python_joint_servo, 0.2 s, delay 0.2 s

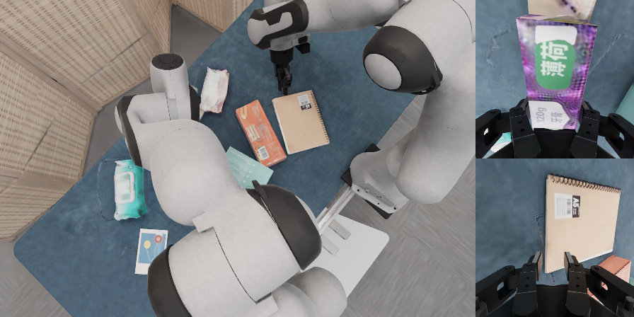R joints 11 27 -18 -122 23 113 52, 422 -248 47, -50 29 -82, -71 41 58, 30. L joints -7 23 -9 -117 23 126 -7, 534 148 97, -12 31 -94, -94 -35 0, 55. Camera 232 166 956, 13 -13 -98, -71 -70 -1
right.servo_j([0.194, 0.472, -0.311, -2.137, 0.399, 1.967, 0.911])
right.gripper.move(0.030)
left.servo_j([-0.125, 0.401, -0.162, -2.043, 0.406, 2.194, -0.128])
left.gripper.move(0.055)

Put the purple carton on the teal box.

right.servo_j([0.194, 0.471, -0.311, -2.138, 0.399, 1.967, 0.911])
left.servo_j([-0.126, 0.197, -0.189, -2.151, 0.309, 2.101, -0.153])
left.gripper.move(0.054)
